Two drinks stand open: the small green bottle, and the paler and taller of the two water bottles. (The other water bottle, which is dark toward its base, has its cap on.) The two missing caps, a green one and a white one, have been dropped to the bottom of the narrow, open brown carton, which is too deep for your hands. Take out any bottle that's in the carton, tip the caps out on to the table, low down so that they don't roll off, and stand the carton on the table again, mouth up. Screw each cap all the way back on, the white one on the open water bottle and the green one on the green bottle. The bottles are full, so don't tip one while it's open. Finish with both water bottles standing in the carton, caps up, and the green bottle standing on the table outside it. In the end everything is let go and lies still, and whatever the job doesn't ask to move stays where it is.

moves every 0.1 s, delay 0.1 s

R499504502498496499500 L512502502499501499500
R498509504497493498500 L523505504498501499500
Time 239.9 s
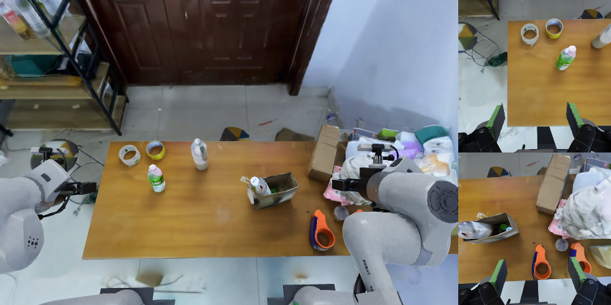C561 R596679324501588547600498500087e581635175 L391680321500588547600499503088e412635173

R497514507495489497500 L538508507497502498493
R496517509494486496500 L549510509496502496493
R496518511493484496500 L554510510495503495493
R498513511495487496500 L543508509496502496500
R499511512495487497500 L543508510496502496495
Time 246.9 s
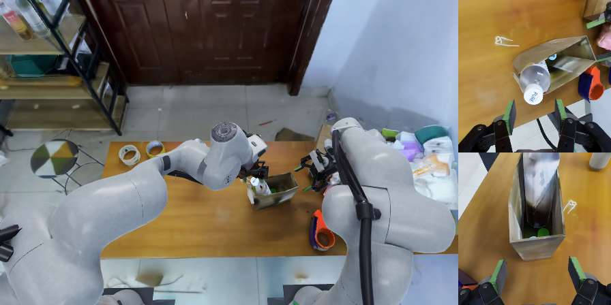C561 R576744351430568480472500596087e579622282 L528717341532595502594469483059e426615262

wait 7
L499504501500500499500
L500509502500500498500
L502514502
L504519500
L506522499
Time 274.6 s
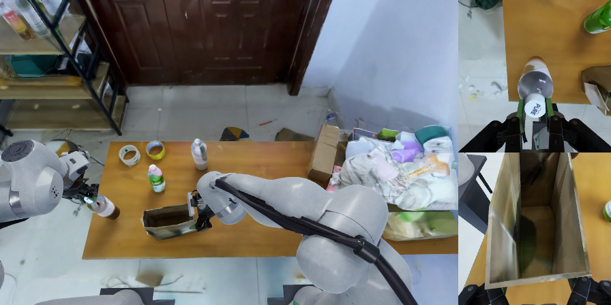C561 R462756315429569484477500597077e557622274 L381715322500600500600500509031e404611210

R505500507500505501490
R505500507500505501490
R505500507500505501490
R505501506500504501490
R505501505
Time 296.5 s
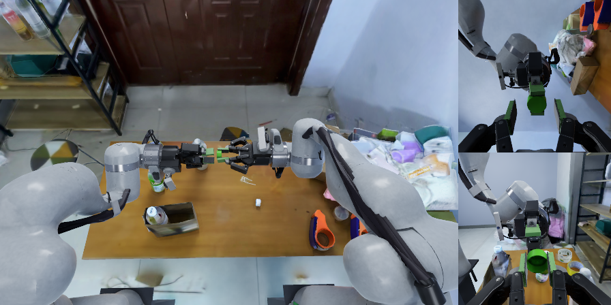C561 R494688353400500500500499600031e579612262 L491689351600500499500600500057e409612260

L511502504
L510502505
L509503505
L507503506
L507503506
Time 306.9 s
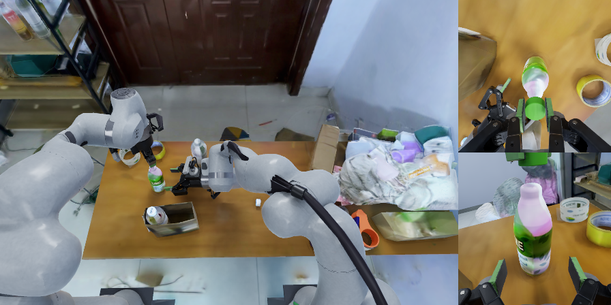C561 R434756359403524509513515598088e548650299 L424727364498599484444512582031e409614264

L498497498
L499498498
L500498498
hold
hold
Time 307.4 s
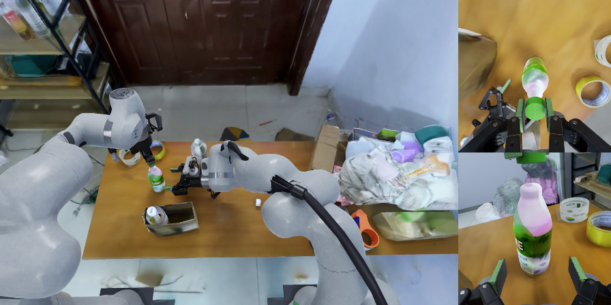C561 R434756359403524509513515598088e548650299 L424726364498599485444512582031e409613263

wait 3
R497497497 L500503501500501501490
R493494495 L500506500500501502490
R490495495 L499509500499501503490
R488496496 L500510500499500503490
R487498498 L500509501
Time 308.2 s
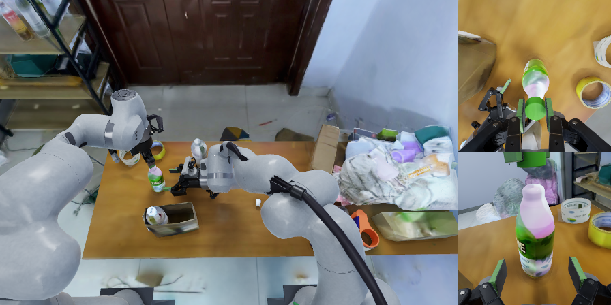C561 R433756358403523509512515598088e548650299 L423727363496599485444511582031e410613263

R488500501 L500507503
R487503502 L500506504
R485505503e488508498 L500505504
R482507504e485512498 L500505505
R481509504 L500505504
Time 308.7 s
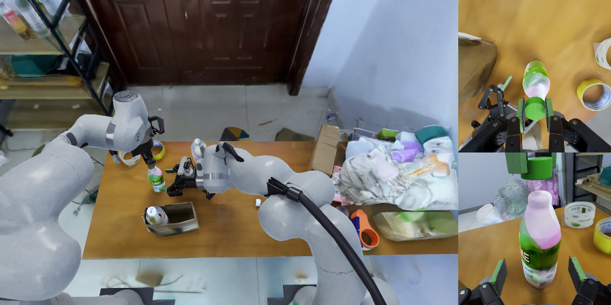C561 R429755357403523509512514598088e546651298 L423728362495599484444510582031e410613263

R481508504 L501505504
R486507504 L501505504
R489506505 L501504504
R490506506 L501503504
R490505506498501499500 L501500504
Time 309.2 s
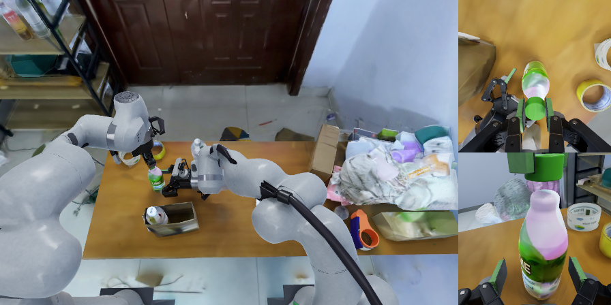C561 R423756357403523508511513599088e542654298 L423729362495599484444510582031e410614264

R489505505497501499500 L501498503
R490505504497501499500 L501497503
R492505504497501498500 L500498501
R493505504498501498500e491505496
R495504504498501498500e492504496
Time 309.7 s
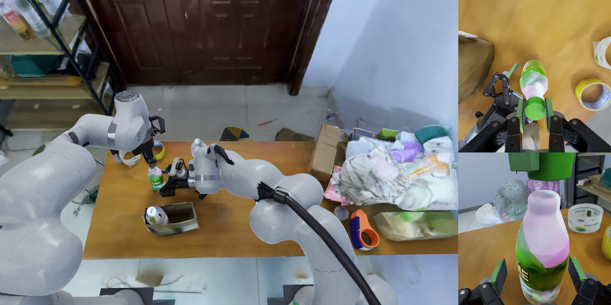C561 R421757358403522508511513598088e540656298 L424729364495599485444510582031e410614265

R496503503497501498500
R497502502497501499500
R498502503
R499502504
R499502504
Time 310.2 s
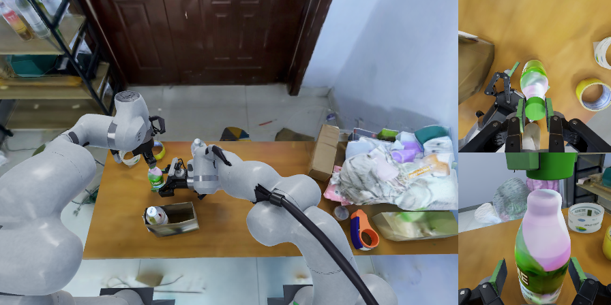C561 R420758358403523509512513598088e539657297 L423729363495599484444510582031e410614265

R499502503
R499502501
R499502500499500499460
R499501500500500499460
R500501500500499500460
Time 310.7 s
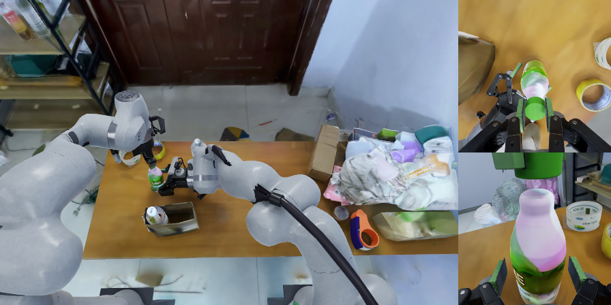C561 R420758359403524509513515598080e539657297 L423729363495599484444510582031e410614265

R500500500500499500460
R501500499500499500467
R501500499501499500467
R501500499501499500467
hold
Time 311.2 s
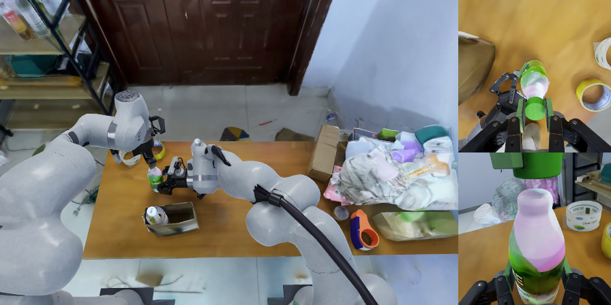C561 R420758359403524509513515598063e538657297 L423729363495599484444510582031e410614265

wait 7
L500500499
L499501498
L499504497
L499506497
L499510496
L499513496
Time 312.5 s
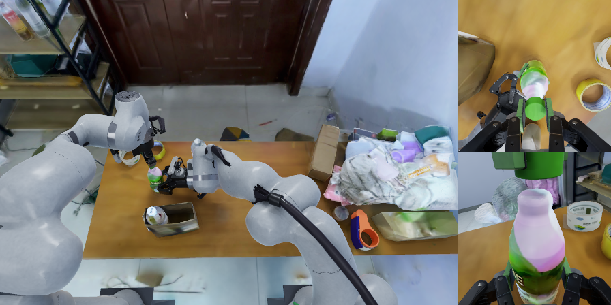C561 R420758359403524509512515598063e538657297 L423729363495599484444510582031e410614265

L499515496
L499515497
L499514498
L499513499
L499514498
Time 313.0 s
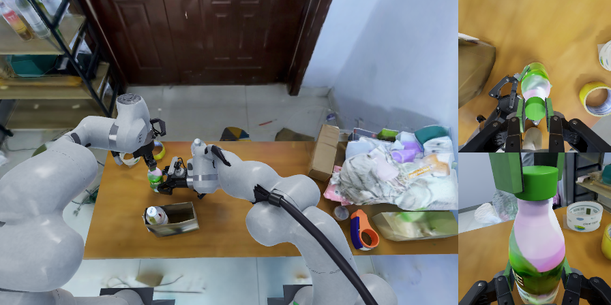C561 R420758359403524509512514598063e538657297 L423732362494598482444512582031e410615266

L499512499
L499510499
L499510499
L499510499502507498490
L499510500502515497490
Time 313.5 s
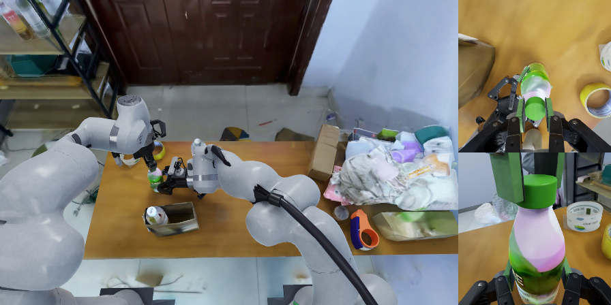C561 R420758359403524508512514598063e538657297 L423734362494598482444512582031e410615266

L499510500501522495490
L499510500501525495490
L499509499501518496490
L499509499501511497490
L499509499501506498490
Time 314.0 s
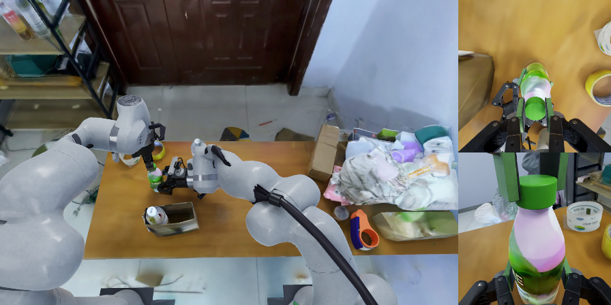C561 R420758359403524508512514598063e538657297 L423734362494598483463514592031e410615266

L499509499502504498490
L499509499502503498490
L499509499502503498490
L499509499
L500509499
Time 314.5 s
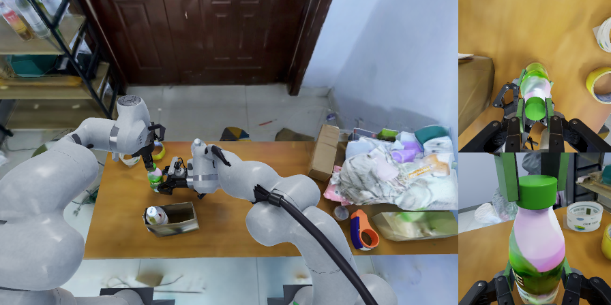C561 R420758359403524508512514598063e538657297 L423734362494598483466514593031e410615266

L500509499
L500509499
L500509498
L499509498
L499509498
L499509499501512497490
L499509499500523495490
L499509499500531494490
L499509499500534493490
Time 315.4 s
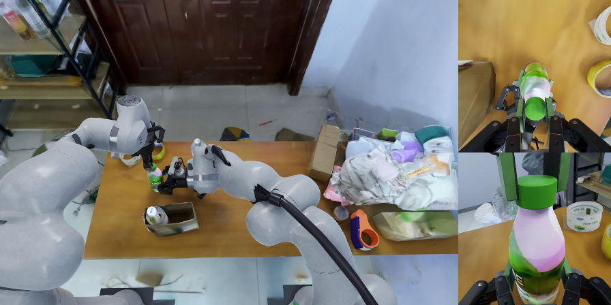C561 R420758359403524508512515598063e539657297 L423734362494598484479515597031e410615266

L499509499499536493490
L499509498499536493490
L500509498499536493490
L500509498498536493490
L500509498499526495490
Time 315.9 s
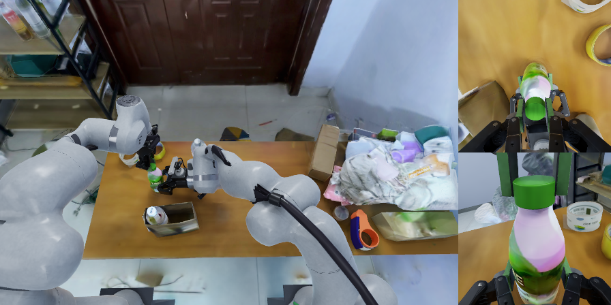C561 R420758359403524508512514598063e539657297 L423734363495599484525516595031e409615266

L500508498499515497490
L500507498500507499490
L500507498500504499490
L500506498
L499506498
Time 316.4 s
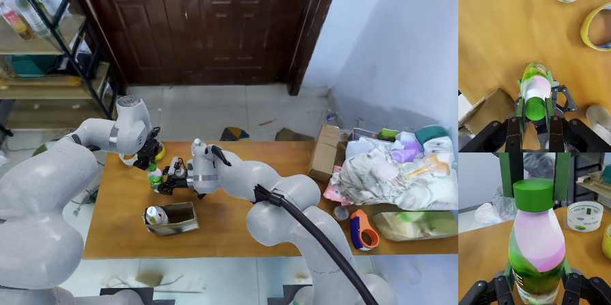C561 R420758358403524508512514598063e539657297 L424735363495599484541516590031e409615267

L499506498
L499506498
L499506498
L499506498
L499506498
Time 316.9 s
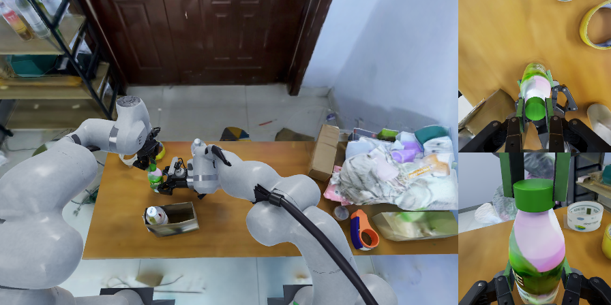C561 R420758358403524508512514598063e539657297 L424735363495599485543516589031e409615267

L499506498
L499506498
L500506498499509498490
L500506498499520497490
L500506498499527496490
L500505498498531495490
L500504498498532495490
L500503498498533495490
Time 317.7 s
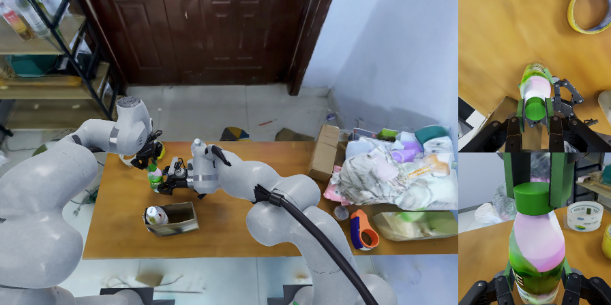C561 R420758358403524508512514598063e539657297 L424735363496599485566514573031e409615267

L500502498498533495490
L500502498498533495490
L499502497498533495490
L499502497497533496490
L499502497497533496490
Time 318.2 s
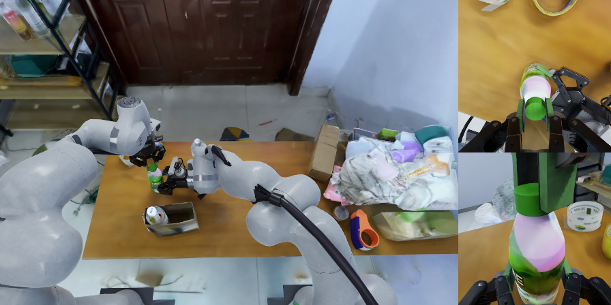C561 R420758358403524508512514598063e539657297 L425736363496599486592509538031e408615267

L499502497497533496490
L498502497497533496490
L498502497497533495490
L498502496497533495490
L497502496497533496490
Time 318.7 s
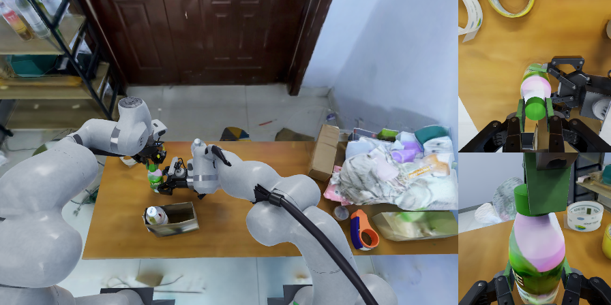C561 R420758358403524508512515598063e539657297 L425736363496599486600503495031e408615267

L497502496497533496490
L497502496497533496490
L497502496497534496490
L496502496497534496490
L495502496497525498490
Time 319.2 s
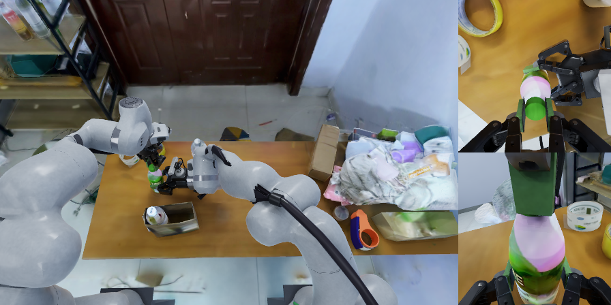C561 R420758358403524509512515598063e539657297 L426736363497599486589496455031e408615267

L495502496497517499490
L495502496498510500490
L494502496498506500490
L494502496498504501490
L494502496498503501490
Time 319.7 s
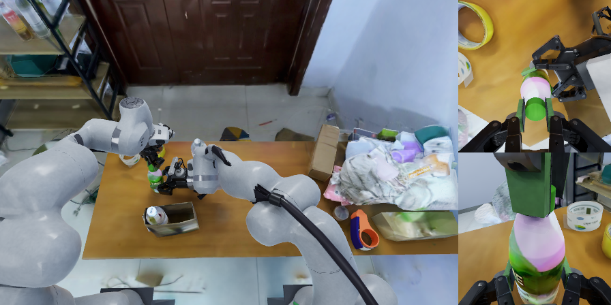C561 R420758358403524509513515598063e539657297 L426736363497599486581494442031e408615268

L494502496498502501490
L494502496
L494502496
L494502496
L494502496
L494502496
L494502496
L497501498
L500500500
R500500501500500500525 L500500500498501501519
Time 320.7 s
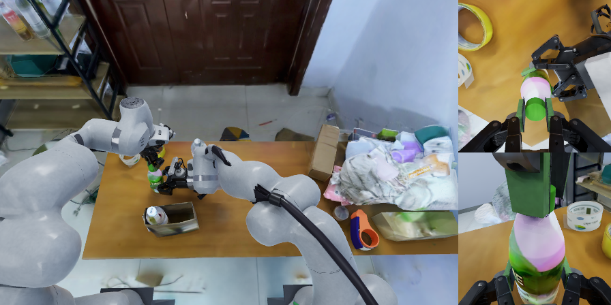C561 R420758358403524509513515598063e539657297 L426736363496599486580494440031e408615268

R500500501500500500525 L500500500498501501519
R500500501500500500525 L500500500498500501519
R498499499500500500519 L502498502499499500508
R494497495500499501507 L504494504
R493496494 L504491505
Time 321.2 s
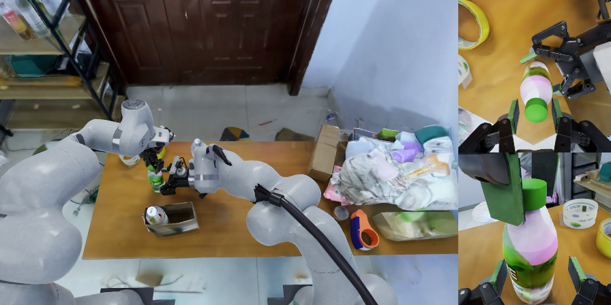C561 R421759360404525510514514598087e539657297 L425738361495599484579494439050e408616269

R493496495 L504491504
R495496496 L504493503
R497497498 L504496500
R499498500 L503499499
L503500498
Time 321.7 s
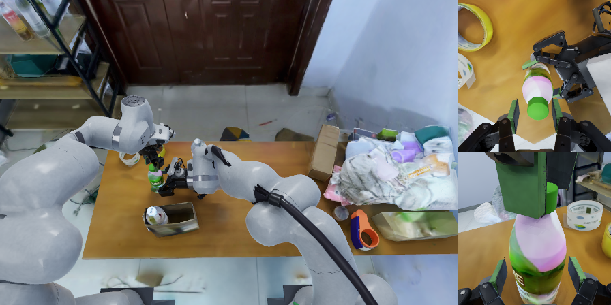C561 R420758358403524509513515598087e538657297 L426736363495599484579494439050e408616269

L502500498
R512497500 L503488500
R524494499 L503476501
R538490498499500499500 L504472502498495499507
R550486496 L504472501497490498507
